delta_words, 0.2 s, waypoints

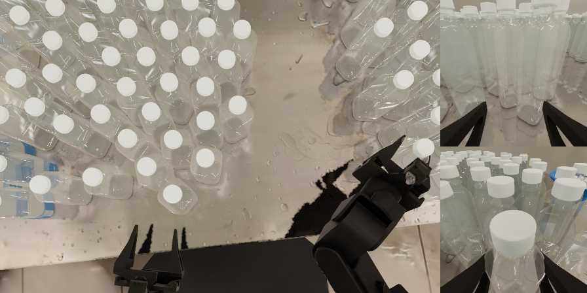R 320 727 113, 64 25 72, 75 -1 -66, 48. L -113 783 -24, 11 8 99, 99 -1 -11, 65. Camera 872, 0 99 16, 100 0 0

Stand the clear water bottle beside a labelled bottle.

R left 13 up 15 near 17 ccw 1 tipleft 1 close 11 L right 27 up 9 near 14 cw 9 open 1
